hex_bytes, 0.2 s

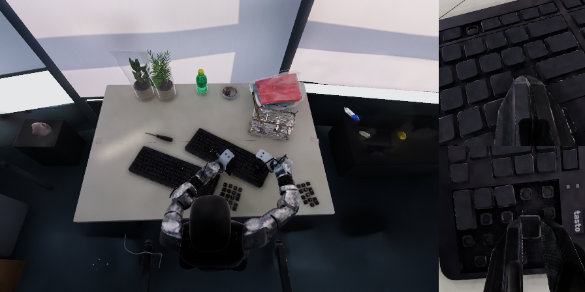R 214 1089 455, -42 87 26, 55 1 83, 14. L 73 1107 500, 59 58 57, 68 2 -73, 0. Camera 1129, 1 89 46, 100 -1 0

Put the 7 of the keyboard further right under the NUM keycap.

76F7F47907A481389FFFF800800800803817803FFF
